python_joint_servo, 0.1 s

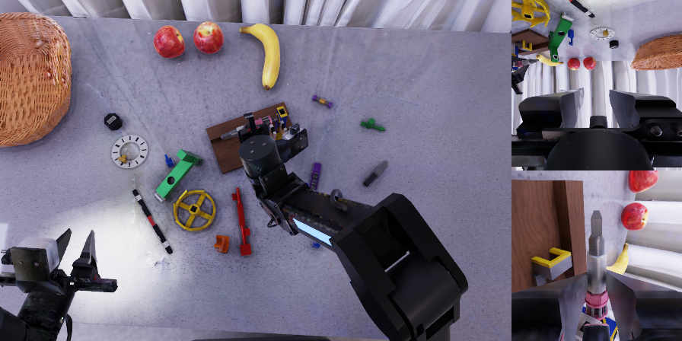R joints 32 128 66 31 19 96, 492 -2 86, 85 17 -50, 47 16 87, 18. L joints 22 31 9 -4 25 12, 255 279 191, 91 -7 -40, 9 100 2, 35. Camera 156 -5 766, 34 -1 -94, -3 -100 0
right.servo_j([0.557, 2.233, 1.147, 0.535, 0.336, 1.670])
right.gripper.move(0.018)
left.servo_j([0.386, 0.549, 0.151, -0.064, 0.438, 0.215])
left.gripper.move(0.035)

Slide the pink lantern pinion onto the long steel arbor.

right.servo_j([0.541, 2.223, 1.134, 0.540, 0.313, 1.663])
right.gripper.move(0.003)
